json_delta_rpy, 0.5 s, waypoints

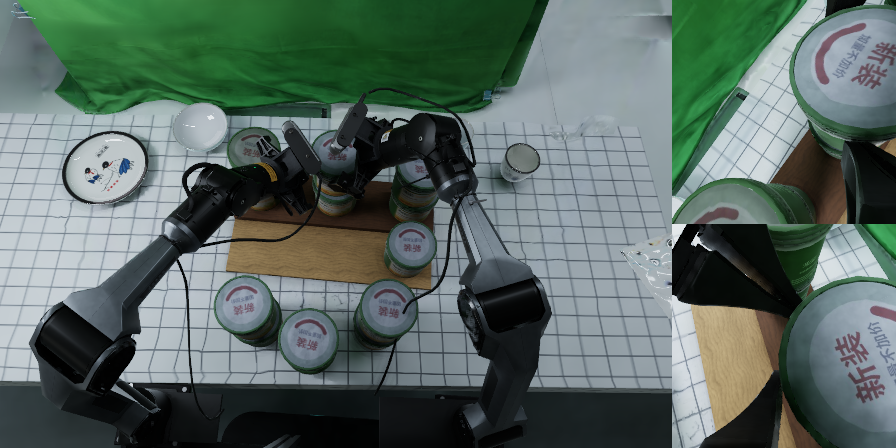R 432 -44 202, 21 55 -81, 93 -36 0, 94. L 410 27 209, 55 -44 -71, -78 -56 -26, 0. Camera 12 -29 938, 38 0 -93, 4 -100 2

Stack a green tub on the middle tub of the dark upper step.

{"right": {"position": {"x": -0.5, "y": 3.9, "z": -12.1}, "rotation": {"roll": 1.6, "pitch": -0.3, "yaw": 0.4}, "grip": 0.54}, "left": {"position": {"x": 3.3, "y": -4.7, "z": -13.5}, "rotation": {"roll": -1.5, "pitch": -0.3, "yaw": 0.4}}}
